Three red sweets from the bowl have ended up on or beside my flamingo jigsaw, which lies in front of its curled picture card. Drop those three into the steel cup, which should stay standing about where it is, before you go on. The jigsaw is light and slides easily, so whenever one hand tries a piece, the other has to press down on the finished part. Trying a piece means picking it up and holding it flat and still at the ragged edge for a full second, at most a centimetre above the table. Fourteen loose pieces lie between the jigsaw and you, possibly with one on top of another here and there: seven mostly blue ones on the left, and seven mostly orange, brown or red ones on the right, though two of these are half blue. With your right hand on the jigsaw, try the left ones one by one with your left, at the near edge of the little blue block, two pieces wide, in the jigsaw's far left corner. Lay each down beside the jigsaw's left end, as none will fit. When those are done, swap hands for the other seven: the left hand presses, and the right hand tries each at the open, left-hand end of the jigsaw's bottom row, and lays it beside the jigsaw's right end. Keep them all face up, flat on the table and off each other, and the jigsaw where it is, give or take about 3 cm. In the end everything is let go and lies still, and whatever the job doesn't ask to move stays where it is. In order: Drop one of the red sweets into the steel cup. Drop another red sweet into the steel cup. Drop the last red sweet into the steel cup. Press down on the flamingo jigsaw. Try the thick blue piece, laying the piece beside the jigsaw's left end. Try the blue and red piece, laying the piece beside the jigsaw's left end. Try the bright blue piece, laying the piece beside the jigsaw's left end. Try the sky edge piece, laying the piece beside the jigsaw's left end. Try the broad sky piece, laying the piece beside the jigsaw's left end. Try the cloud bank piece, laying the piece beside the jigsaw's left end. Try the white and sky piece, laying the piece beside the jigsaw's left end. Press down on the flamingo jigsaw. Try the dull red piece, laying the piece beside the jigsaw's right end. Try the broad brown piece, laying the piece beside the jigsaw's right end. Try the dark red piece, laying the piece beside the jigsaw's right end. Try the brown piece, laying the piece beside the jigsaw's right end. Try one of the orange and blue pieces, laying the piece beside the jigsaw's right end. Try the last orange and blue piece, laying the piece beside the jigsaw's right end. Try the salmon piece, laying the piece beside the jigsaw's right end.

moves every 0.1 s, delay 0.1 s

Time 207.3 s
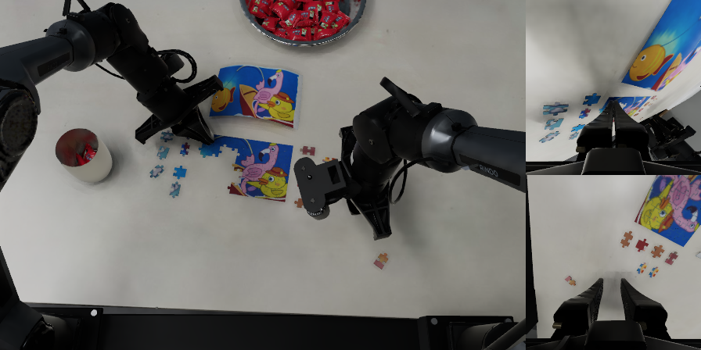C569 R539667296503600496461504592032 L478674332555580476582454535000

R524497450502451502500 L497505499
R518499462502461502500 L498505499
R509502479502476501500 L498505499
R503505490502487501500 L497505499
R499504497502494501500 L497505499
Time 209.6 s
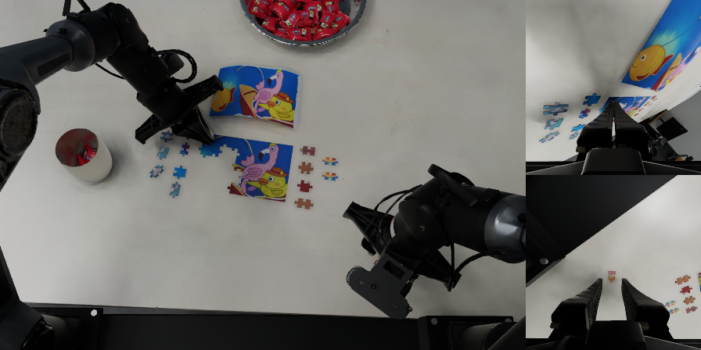C569 R546668280501600499420502560033 L478674332555580476582454535000

R501518497 L498505499
R500518499 L497505499
R499513501 L497505499
R499508501 L498505499
R500504500 L498505499
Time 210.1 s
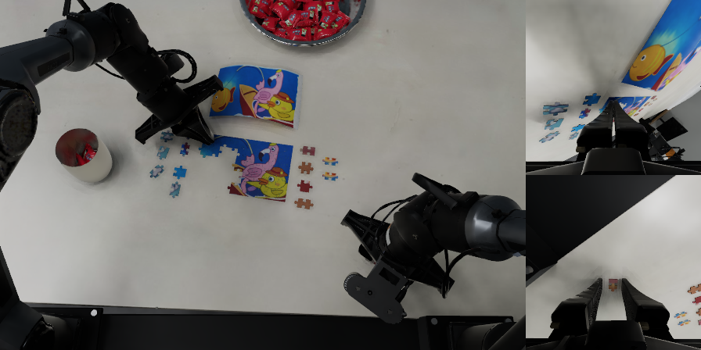C569 R546675280501600499420501560033 L478674332555580476582454535000

L497505500
L497505499
L497505499
L498505499
R500501500 L498505499
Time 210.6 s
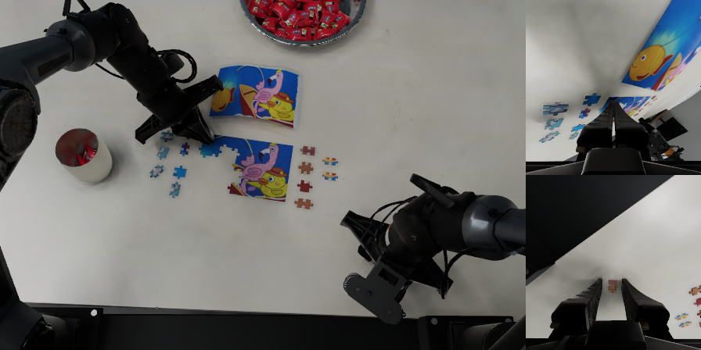C569 R546675280501600499420501560033 L478674332555580476582454535000

L497505499
L497505499
R500501500500499500467 L498505499
R501500499500500500467 L498505499
R501497499500500500482 L497505500
R501493499500500499488 L497505499
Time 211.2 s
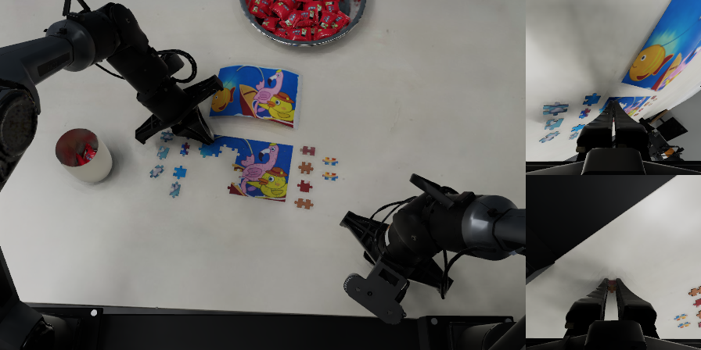C569 R546675280501600499419501559013 L478674332555580476582454535000

R499482500500501500488 L498505499
R498471501500502500488 L498505499
R485471509501507500490 L497505499
R475476515501512500490 L497505499
R454484526502523500490 L498505499
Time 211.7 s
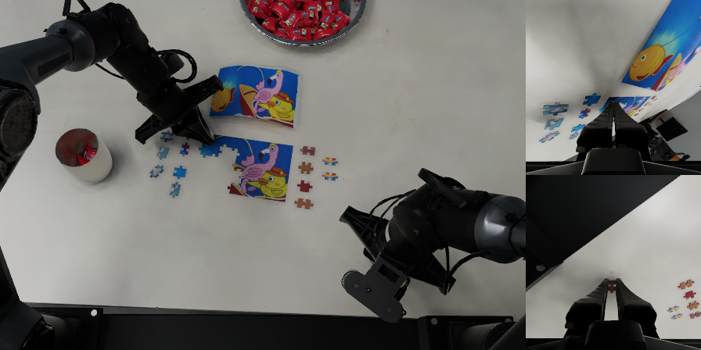C569 R544669280501600498422502562013 L478674332555580476582454535000

R439491533501531500490 L498505499
R427496539501538499490 L497505499
R422497541501541499490 L497505499
R420496541501543499490 L498505499
R419496541501543499490 L498505499
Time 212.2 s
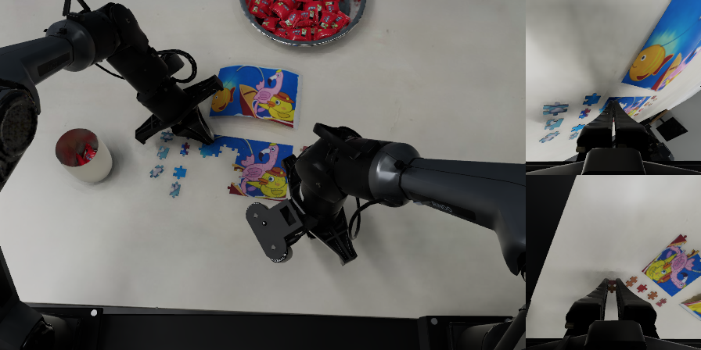C569 R516668294501600498457502590013 L478674332555580476582454535000

R426495538500541499490 L497505499
R432494536500538499490 L497505499
R451497527501529499490 L498505499
R467499519501521499490 L498505499
R484506511501511499490 L498505499
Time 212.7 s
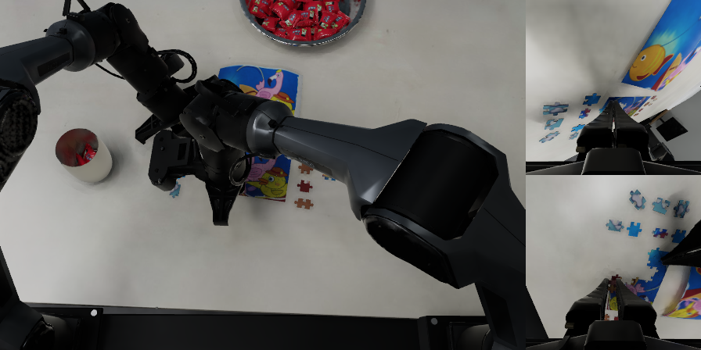C569 R486670308501600498507502600013 L478674332555580476582454535000

R493511507501505499490 L497505499
R498509505 L497505499
R498504505 L498505499
R496497506503501502490 L498505499
R496497506503501502490 L497505499
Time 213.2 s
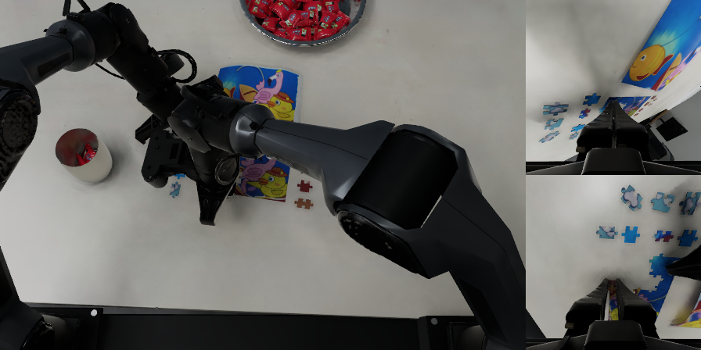C569 R485675309504600496514504599013 L478674332555580476582454535000

R496497506503501502490 L497505499
R496497506503500502490 L497505499
R496497506503500502490 L498505499
R496497506503500502490 L498505499
R497497506503500502490 L497505499
R497497505 L497505499
R497497505 L497505499
R499498503 L498505499
R501498500 L498505499
R502498499 L497505499
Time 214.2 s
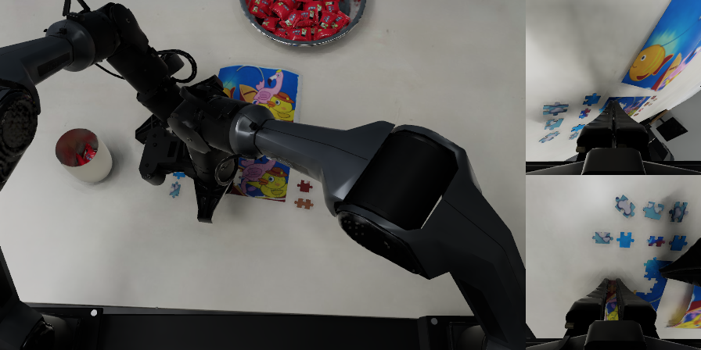C569 R483675311502600499513501599013 L478674332555580476582454535000

R502498499 L497505499
R502498499 L498505499
R502498499 L497505499
R502498499 L497505499
R502498499 L498505499
R501498499 L498505499
L497505499
L497505499
L498505499
L497505499
L497505499
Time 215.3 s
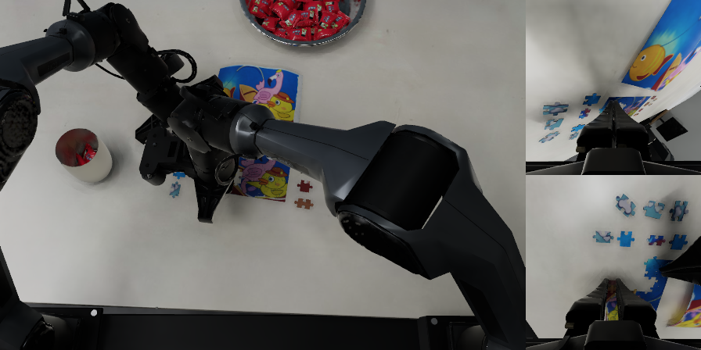C569 R483675310502600499514501599013 L478674332555580476582454535000

L497505499
L498505499
L497505499
L497505499
L498505499
L497505499
L497505499
L498505499
L498505499
L497505499
L497505499
L497505499
R500498500 L497505499
R500497500 L498505499
R508492500 L498505499
R515488500 L497505499
R538490499 L497505499
R556494499 L497505499
R574499499 L498505499
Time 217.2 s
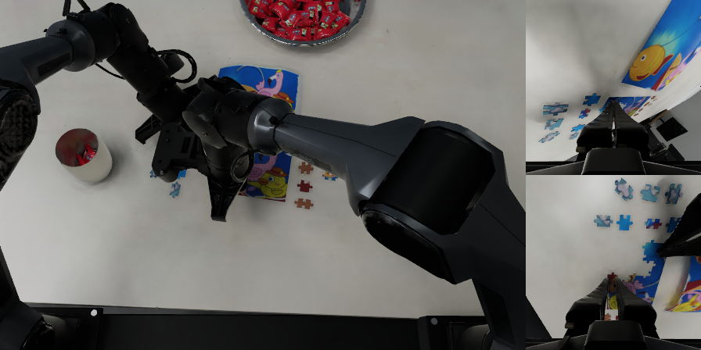C569 R495670309503600498515502599014 L478674332555580476582454535000

R582501500 L498505499
R574503500 L497505499
R562505500 L497505499
R537511501 L498505499
R518517501 L498505499
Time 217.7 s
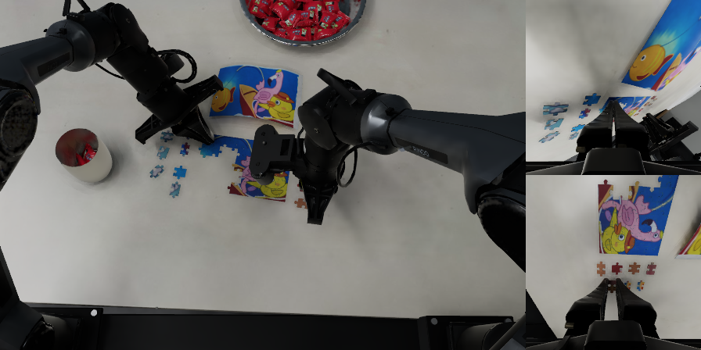C569 R523670308504600497515502599014 L478674332555580476582454535000

R505516501 L497505499
R500513501 L497505499
R499511499 L497505499
R500509498 L497505499
R500508498 L497505499
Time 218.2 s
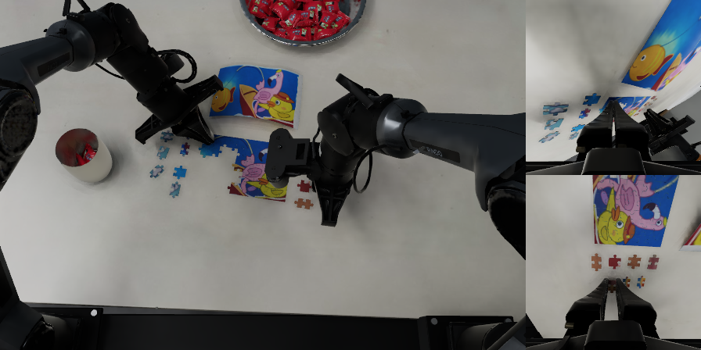C569 R526673309501600500514500599014 L478674332555580476582454535000

R500508498 L498505499
R500508498 L498505499
R500507498 L497505499
R500506498 L497505499
R500503499 L497505499
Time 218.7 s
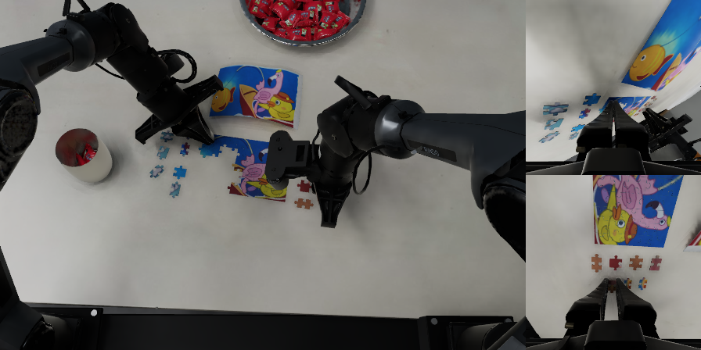C569 R526674308501600499514501599014 L478674332555580476582454535000

L498505499
L497505499
L497505499
L497505499
L497505499
R500500500500501500514 L497505499
R500500500500501500508 L497505499
R500500500500501500505 L497505499
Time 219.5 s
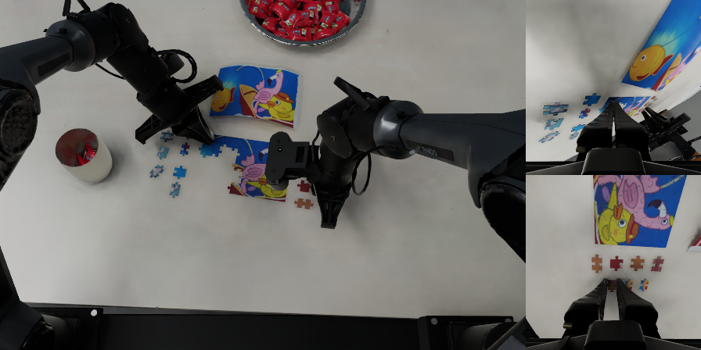C569 R526675308501600499514501599019 L478674332555580476582454535000

L498505499
L498505499
L497505499
L497505499
R500497500 L497502499501500501500
R500493500 L498499499502500500500
R501477499 L497483499504499499500
R502462499 L496467498506498499500
R512450494500506500508 L486446493508498501514
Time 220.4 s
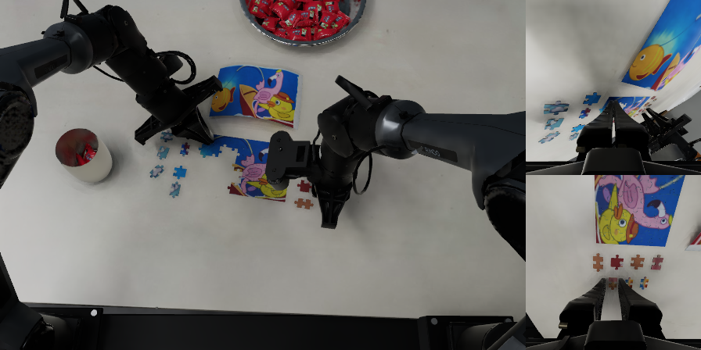C569 R526672308501600498514502599022 L478673332556580479581453534000

R521447489500512500508 L478429489510498504506
R538460478500521499524 L458430478512498511515
R552475468500527499521 L442439467513498516512
R554488466499527499511 L428460459512498523529
R550494469500525499500 L421476456510498528522
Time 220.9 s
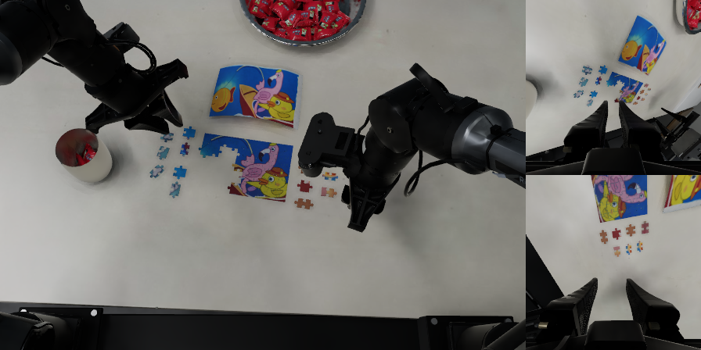C569 R540656299500600498542501591049 L461649324543590499587459527029

R533496480500517499500 L419487456509497529520
R520496488501511500500 L419491457509497529511
R509496496501505500500 L431492464507497524505
R505496499 L443492471505498520500
R502497500 L462492482503498513500
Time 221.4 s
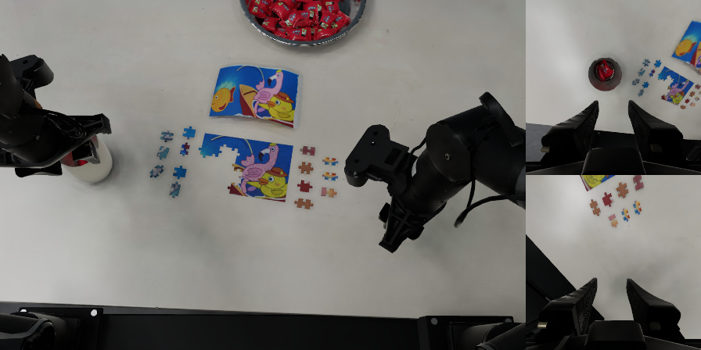C569 R549656294501600498557502582050 L434647309511599509596487526049

R502497500 L477492488501498508500
R501497500 L488492493500498504500
R501497500 L493493495499498502500
R501497499 L495493496
R501498499 L496493496
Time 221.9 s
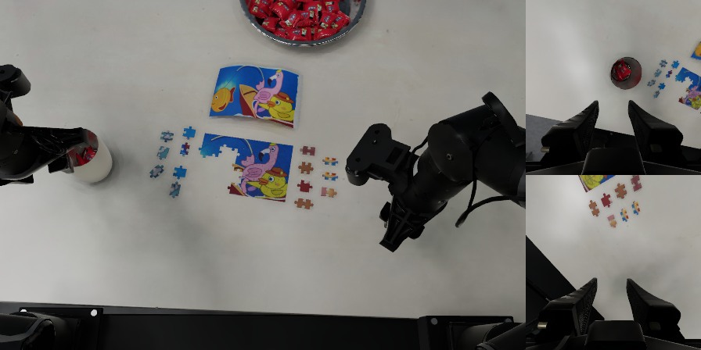C569 R549655294500600499557501582050 L427647307502599511597495526049

L496493496
L496493496
L497493498
L498494500
L499496502
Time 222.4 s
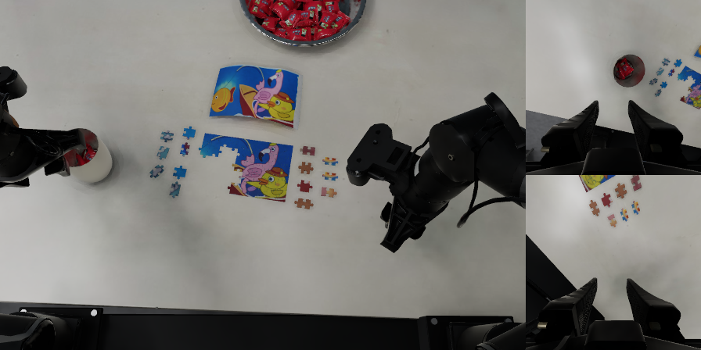C569 R549655294500600498557501582050 L426646306502600509596496527049

L500498502
hold
hold
hold
hold
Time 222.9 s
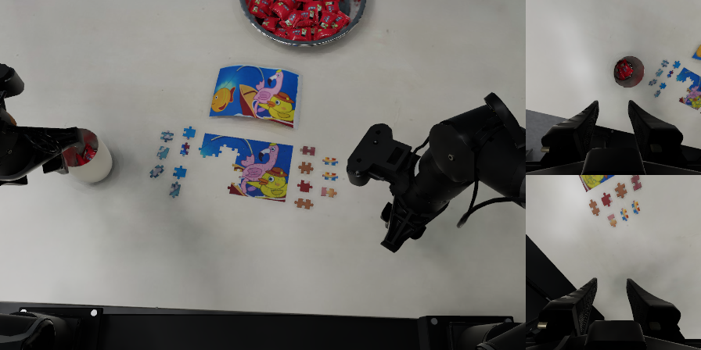C569 R549655294501600498557501582050 L426645306501599510596496527049

hold
hold
hold
hold
hold
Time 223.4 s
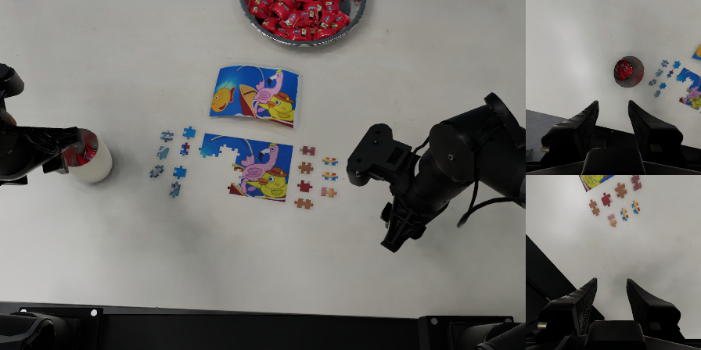C569 R549655294501600498557501582050 L426645306501599510596496527049

hold
hold
hold
hold
hold
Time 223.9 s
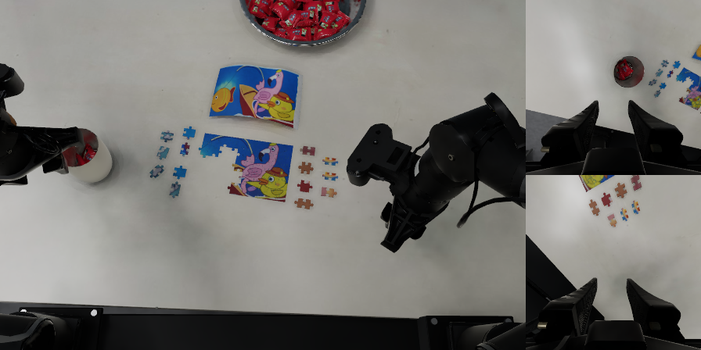C569 R549655294501600498557501582050 L426645306501599510596496527049

done
